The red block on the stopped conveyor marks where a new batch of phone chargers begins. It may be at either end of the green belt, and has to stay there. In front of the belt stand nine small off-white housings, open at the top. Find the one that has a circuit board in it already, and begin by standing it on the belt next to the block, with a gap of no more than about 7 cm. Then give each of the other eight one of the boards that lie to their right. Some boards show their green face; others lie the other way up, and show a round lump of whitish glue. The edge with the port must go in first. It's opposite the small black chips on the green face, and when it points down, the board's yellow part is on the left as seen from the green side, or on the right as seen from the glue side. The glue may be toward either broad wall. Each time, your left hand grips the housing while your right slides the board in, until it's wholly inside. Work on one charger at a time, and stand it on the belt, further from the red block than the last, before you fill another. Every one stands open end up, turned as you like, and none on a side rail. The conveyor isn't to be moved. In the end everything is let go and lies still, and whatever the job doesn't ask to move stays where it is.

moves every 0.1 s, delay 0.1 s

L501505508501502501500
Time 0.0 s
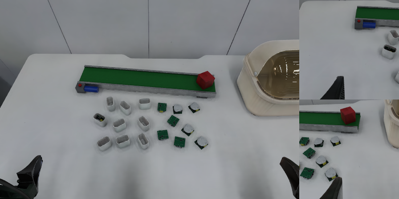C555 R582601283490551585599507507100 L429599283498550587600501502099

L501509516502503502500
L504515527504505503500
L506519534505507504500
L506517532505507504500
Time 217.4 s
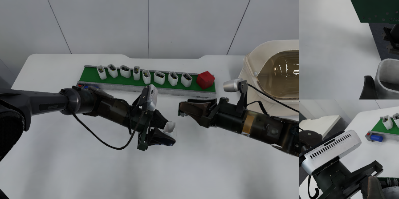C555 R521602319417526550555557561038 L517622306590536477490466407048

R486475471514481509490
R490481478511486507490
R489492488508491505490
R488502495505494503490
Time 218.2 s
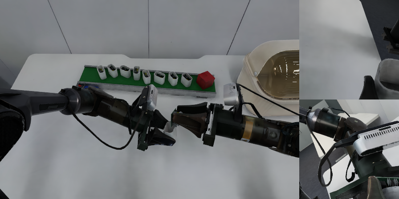C555 R515599310406513532534549580038 L517622306590536477490466407048

R493501503501500503490
R493503503501500503490
R493503503
R494502503
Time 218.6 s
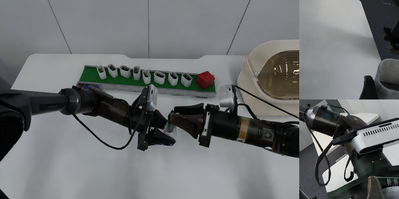C555 R513601311406512532534549580038 L517622306590536477490466407048

R495500503
R496498502
R497496501
R497496501
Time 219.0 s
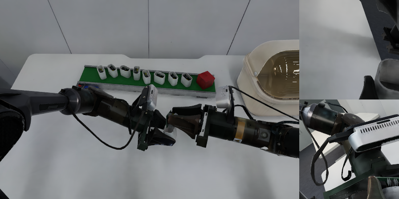C555 R512602311406512532534549580038 L517622306590536477490466407048

R497496501
R497496501
R497496501
R497496501
R498496501
R499497501
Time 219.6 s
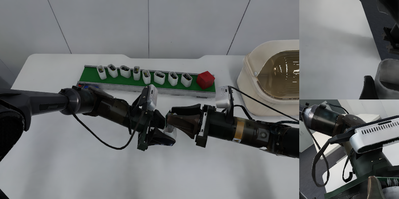C555 R512602311406511532533549580038 L517622306590536477490466407048

R500498500
hold
hold
R499502502
R499505503500499499490
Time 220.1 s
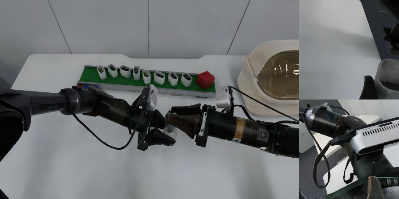C555 R512602311406510532532549581038 L517622306590536477490466407048

R500504502
R500504503
R499505503502498499490
R499506503502498498490
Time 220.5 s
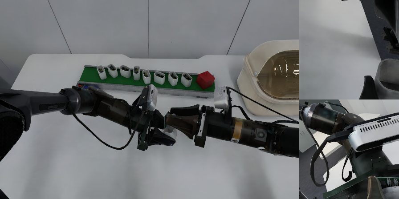C555 R511604311406511531532550580038 L517622306590536477490466407048

R499505504502499498490
R499504504
R500501503
R500499503
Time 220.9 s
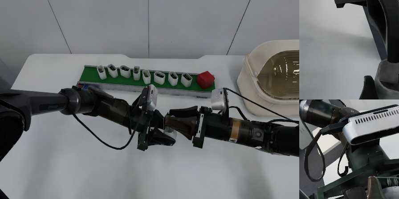C555 R511606312405513530532549581038 L517622306590536477490466407048

R501498503
R501498503
R501498503
R500498502
R500498502
R500498502
R500498502
R500498502
R500499502
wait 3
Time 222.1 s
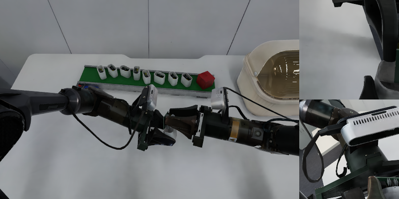C555 R511606312405512530532549581038 L517622306590536477490466407048

hold
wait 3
R501501501
R502503502500499500490
R502504502
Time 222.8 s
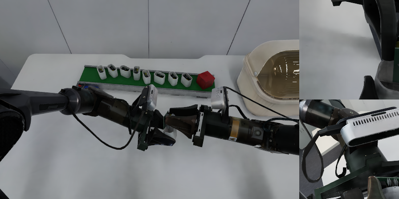C555 R511606313405512530532548582038 L517622306590536477490466407048

R501505500
R501506499501499499490
R502507500502500499490
R502508497507499498490
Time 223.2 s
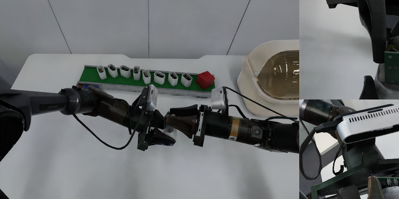C555 R512607313405512529531547582038 L517622306590536477490466407048

R501508494512497496490
R500509492512497496490
R500509491511497496490
R500507492507498497490
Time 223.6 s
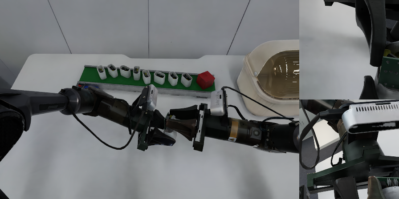C555 R512609312405511528530535589038 L517622306590536477490466407048

R500505494503499498490
R500504496
R501504496
R501504496
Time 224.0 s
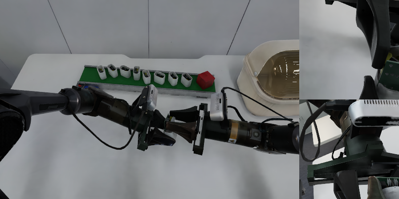C555 R512610312404511527529530591038 L517622306590536477490466407048

R501504496
R501504496
R501504497
R500502498
R500501498
R500502498
R501502498
R501502498
R500502498
R500501498
R500501498
R501502499
R501502499
R500501498499500500514
R500501498499500500509
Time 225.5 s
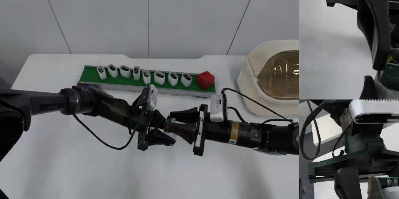C555 R512610311404512527529530591038 L516622306590536477490466407048

R500501498499500500506
R500502498
R500502498
R501502499
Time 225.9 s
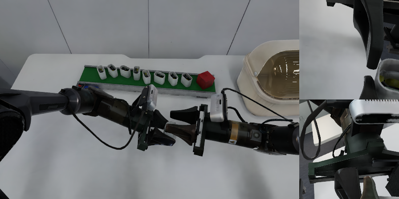C555 R512610311404512527529530591046 L516622306590537477490466407048

R507495499 L495502509500498501490
R512489499 L489504517499495501490
R522485499501501499500 L483506528499492502490
R529486499503501496500 L479507533499491503490
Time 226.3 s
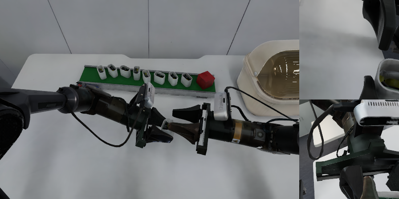C555 R514608311404511527529530591046 L514622310591537480493466406048

R530488499504501495500 L479507532499491503490
R530494498505502493500 L477507532499491503490
R530498498507503491500 L476508533499491503490
R531500499508504490500 L474509535500490503490
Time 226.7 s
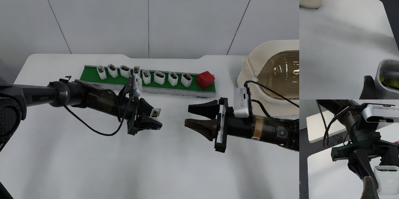C555 R524604312406515530533522592046 L507624321591540489504465407048

R521502497505503493500 L483506524500493502490
R519503496504503493500 L482506523500493502490
R522504497505504492500 L479507527500493503490
R526504498506505490500 L474509532500491503490
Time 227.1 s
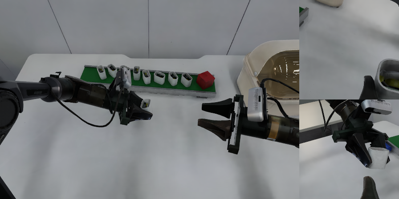C555 R532604312409520535538510592046 L500626329591541497513465407048

R518504497504503493500 L480507524500493503490
R515504497503503493500 L480507523500493503490
R516504497503503492500 L477508527500493503490
R519504497504504491500 L473510532501492503490
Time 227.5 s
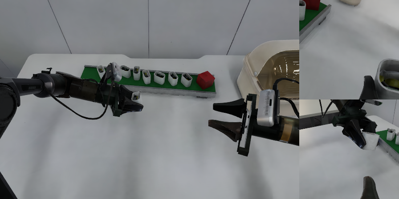C555 R539605312412526540541501591046 L492628338590543504521465409048

R513503498503503494500 L479508524500494503490
R509502498502503496500 L480507523501494503490
R508502499501503497500 L477508527501493503490
R508502499501503496500 L473510532501492503490
